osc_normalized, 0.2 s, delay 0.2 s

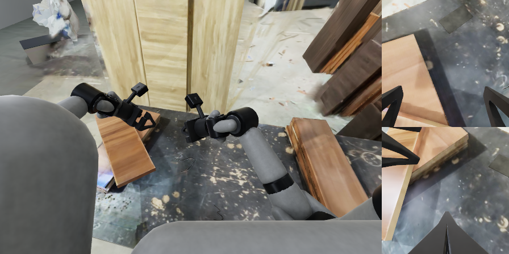R 510 89 131, 45 64 -63, 62 -73 -30, 0. L 581 234 118, 40 -49 -78, -69 -72 10, 89. Base. Camera 64 62 608, 70 0 -72, 0 -100 -1

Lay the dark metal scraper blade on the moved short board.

[-0.048, -0.080, -0.009, 0.011, 0.018, 0.003, 1.00, 0.056, -0.063, 0.007, 0.007, -0.031, 0.073, -0.98, 0.000, 0.000, -0.003]
